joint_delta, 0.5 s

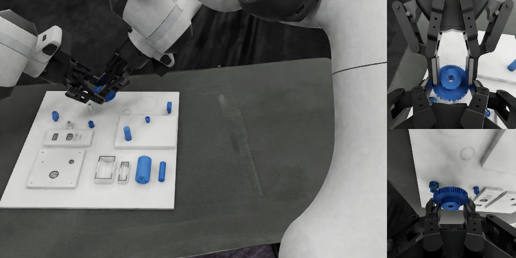R joints -4 47 27 -95 41 140 26, 646 86 88, -3 71 -71, -100 -3 1, 38. L joints 5 41 -7 -100 -54 126 83, 648 102 70, 1 -71 -71, -100 -1 0, 58. Camera -120 -5 707, 67 -13 -73, -18 -98 1

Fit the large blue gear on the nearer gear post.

R475471505464507499482500 L500500500500500503500460
